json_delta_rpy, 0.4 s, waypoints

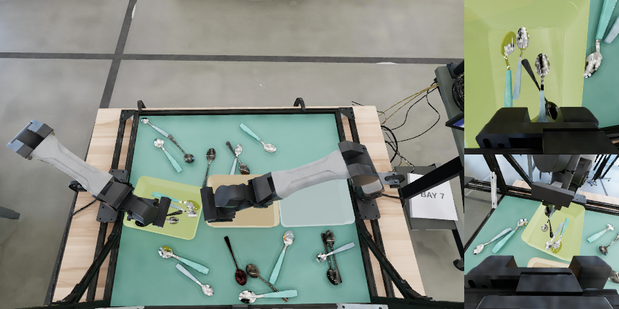R -86 81 105, -8 73 -68, 98 17 7, 37. L -70 341 40, -2 -20 -98, -97 23 -3, 12. Camera -297 19 1019, 42 0 -91, -1 -100 -1

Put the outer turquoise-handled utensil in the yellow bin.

{"right": {"position": {"x": -49.9, "y": -105.0, "z": 5.5}, "rotation": {"roll": -1.3, "pitch": 2.3, "yaw": 32.5}, "grip": 0.49}, "left": {"position": {"x": -1.9, "y": 1.9, "z": -3.6}, "rotation": {"roll": 0.6, "pitch": 1.0, "yaw": 1.1}, "grip": 0.00}}
